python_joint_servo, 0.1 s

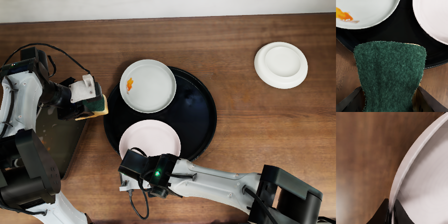R joints 65 104 65 -39 10 -33, 175 71 46, 24 11 -97, 96 13 25, 6. L joints 14 109 85 -67 29 94, 361 258 122, 10 -48 -87, -98 -20 0, 48. Camera 22 37 905, 37 -1 -93, -3 -100 0
right.servo_j([1.141, 1.822, 1.129, -0.680, 0.178, -0.570])
right.gripper.move(0.006)
left.servo_j([0.240, 1.895, 1.490, -1.174, 0.512, 1.637])
left.gripper.move(0.048)

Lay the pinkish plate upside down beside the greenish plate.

right.servo_j([1.139, 1.826, 1.135, -0.689, 0.172, -0.574])
right.gripper.move(0.001)
left.gripper.move(0.045)
